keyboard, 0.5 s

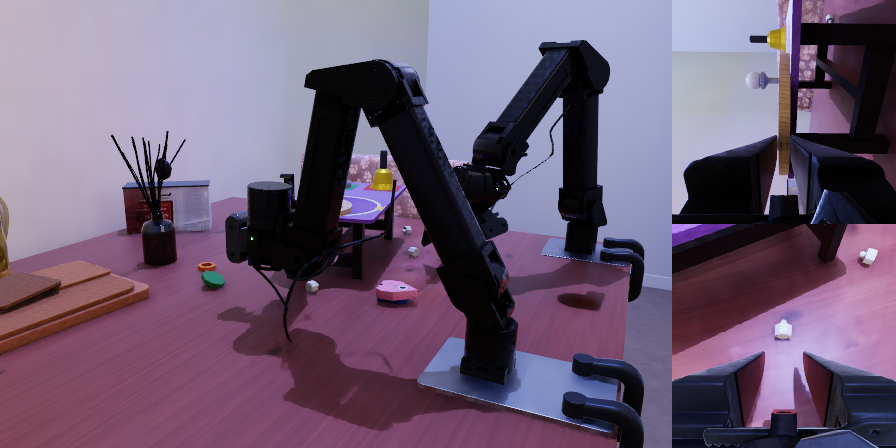R 190 316 1082, -48 72 51, 72 -1 70, 36. L -55 237 951, 23 0 97, 1 100 0, 12. Camera 362, 0 25 97, 100 0 0

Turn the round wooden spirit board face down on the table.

L> d1 w2 z7
